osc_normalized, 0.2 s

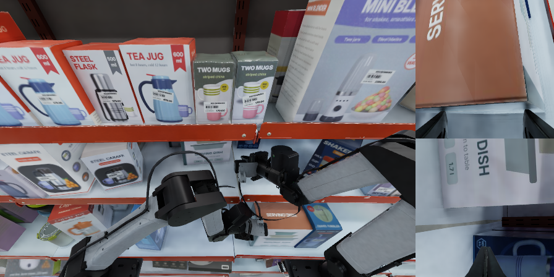R 352 -129 423, 80 49 -34, 39 -1 92, 0. L 196 -172 184, 30 -71 -64, -90 1 -43, 60. Camera -76 12 883, 77 1 -64, 1 -100 -1

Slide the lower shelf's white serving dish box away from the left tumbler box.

[0.000, 0.000, 0.000, 0.000, 0.000, 0.000, 1.00, -0.007, -0.135, 0.009, -0.049, 0.000, 0.000, -0.22]
